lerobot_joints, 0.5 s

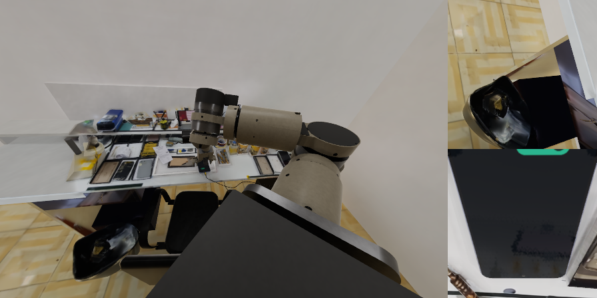R joints 2 112 34 66 -102 -37 -4, 521 -508 45, 27 -21 -94, 61 79 0, 76. L joints -26 34 -28 -117 106 -98 81, 470 455 413, 80 0 -60, 42 -72 55, 76. Base. Head -54 43. Camera 98 -44 713, 40 -65 -65, -81 -58 9
{"right_j1.pos": 2.4, "right_j2.pos": 112.3, "right_j3.pos": 34.4, "right_j4.pos": 65.6, "right_j5.pos": -101.8, "right_j6.pos": -36.6, "right_j7.pos": -3.5, "right_grip.pos": 100, "left_j1.pos": -26.0, "left_j2.pos": 33.6, "left_j3.pos": -27.9, "left_j4.pos": -116.9, "left_j5.pos": 105.7, "left_j6.pos": -97.6, "left_j7.pos": 81.0, "left_grip.pos": 100, "forward.pos": 0.0, "left.pos": 0.0, "turn_left.pos": 0.0, "pan.pos": -54.4, "tilt.pos": 43.0}

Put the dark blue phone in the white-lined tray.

{"right_j1.pos": -2.0, "right_j2.pos": 110.5, "right_j3.pos": 33.6, "right_j4.pos": 60.8, "right_j5.pos": -101.6, "right_j6.pos": -35.1, "right_j7.pos": -1.6, "right_grip.pos": 100, "left_j1.pos": -26.0, "left_j2.pos": 33.6, "left_j3.pos": -27.9, "left_j4.pos": -116.9, "left_j5.pos": 105.7, "left_j6.pos": -97.6, "left_j7.pos": 81.0, "left_grip.pos": 100, "forward.pos": -0.1, "left.pos": 0.0, "turn_left.pos": 0.0, "pan.pos": -54.3, "tilt.pos": 43.0}
